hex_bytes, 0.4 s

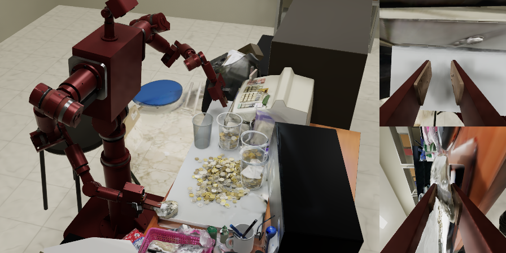R -127 1269 1293, 97 16 -20, -15 99 4, 15. L 182 1223 2005, 43 90 -6, -24 5 -97, 24. Camera 1280, 0 56 83, 100 0 0

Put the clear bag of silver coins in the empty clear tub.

8016EC7BE800800800FFF800800800800800800AA9
